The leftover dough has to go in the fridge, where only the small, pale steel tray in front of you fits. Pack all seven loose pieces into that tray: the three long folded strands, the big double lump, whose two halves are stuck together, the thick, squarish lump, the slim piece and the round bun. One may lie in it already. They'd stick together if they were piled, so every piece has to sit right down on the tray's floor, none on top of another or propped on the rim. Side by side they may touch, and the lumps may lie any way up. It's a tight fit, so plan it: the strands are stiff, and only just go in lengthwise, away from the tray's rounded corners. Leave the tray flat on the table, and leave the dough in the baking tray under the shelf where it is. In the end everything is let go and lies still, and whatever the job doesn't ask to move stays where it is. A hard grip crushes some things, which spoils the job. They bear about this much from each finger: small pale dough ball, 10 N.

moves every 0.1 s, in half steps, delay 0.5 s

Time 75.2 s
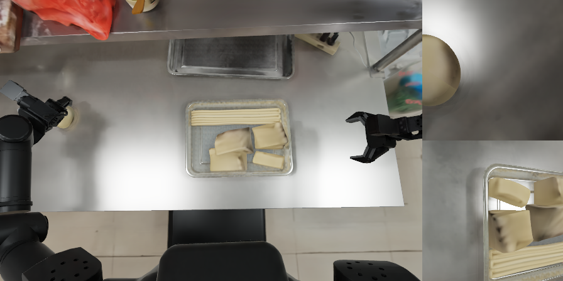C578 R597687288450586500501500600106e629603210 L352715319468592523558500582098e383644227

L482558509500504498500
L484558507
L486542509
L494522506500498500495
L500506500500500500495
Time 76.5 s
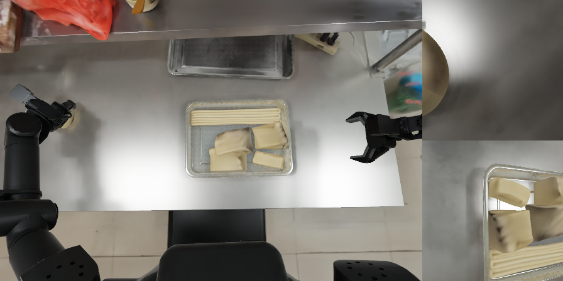C578 R597687288450586500501500600106e629603210 L349727321469592523559499581090e387645235

hold
L498502498500498500507
hold
hold
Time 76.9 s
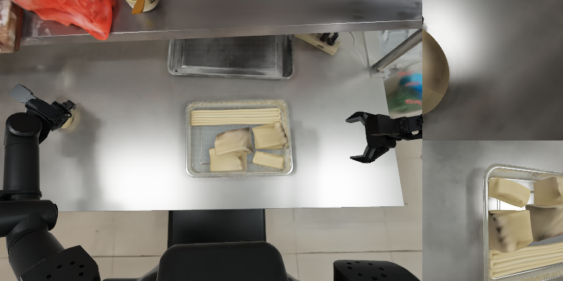C578 R597687288450586500501500600106e629603210 L349726321469592523559499581085e387645235

hold
L500478498
L500456498
L530426502
L558412501
L600432495502502500500
L625450490
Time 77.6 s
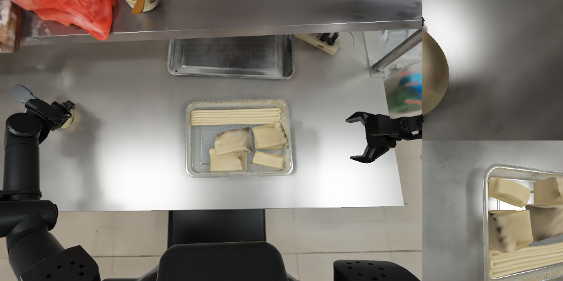C578 R597687288450586500501500600106e629603210 L349726321469592524559499581084e387645234

L647476485502502498500
L647486485
L651494486502500496500
L651496486
